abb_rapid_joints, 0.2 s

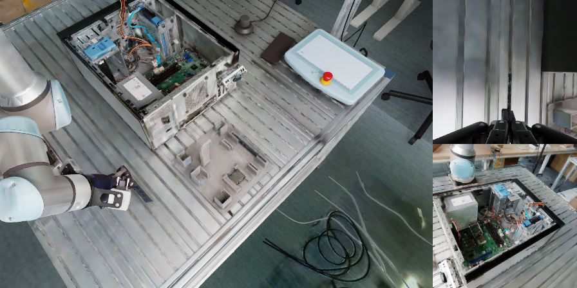R joints -17 -97 152 -132 -59 -21, 190 -293 44, 53 2 -85, 85 1 53, 3. Camera 192 -630 763, 31 34 -89, 74 -68 0
MoveAbsJ [-17.3,-97.3,151.7,-132.3,-59.1,-20.7], vmax, fine, tool0;
g_MoveTo 3.0;

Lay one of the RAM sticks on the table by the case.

MoveAbsJ [-19.3,-97.9,153.9,-133.0,-58.1,-23.1], vmax, fine, tool0;
g_MoveTo 0.5;
